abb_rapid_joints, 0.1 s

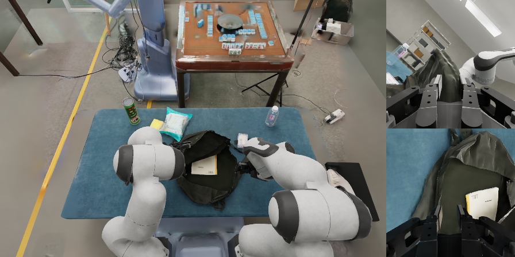R joints -4 -10 -1 -162 51 143 94, 355 -217 120, 8 47 -88, 12 87 47, 24. L joints -38 33 48 -138 -101 56 67, 451 58 247, 7 -98 21, -71 10 70, 27. Camera -80 41 1226, 54 -1 -84, -3 -100 0
T_ROB_R: MoveAbsJ [-4.0,-10.3,-1.3,-162.5,50.9,142.7,93.7], vmax, fine, tool0;
T_ROB_R: g_MoveTo 24.3;
T_ROB_L: MoveAbsJ [-37.5,32.6,47.8,-137.6,-101.4,55.8,67.1], vmax, fine, tool0;
T_ROB_L: g_MoveTo 26.9;

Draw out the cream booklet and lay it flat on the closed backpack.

T_ROB_R: MoveAbsJ [-3.0,-9.1,-1.1,-162.3,52.0,143.6,94.2], vmax, fine, tool0;
T_ROB_R: g_MoveTo 24.2;
T_ROB_L: MoveAbsJ [-37.0,32.6,47.1,-138.0,-101.6,55.4,67.9], vmax, fine, tool0;
T_ROB_L: g_MoveTo 0.1;
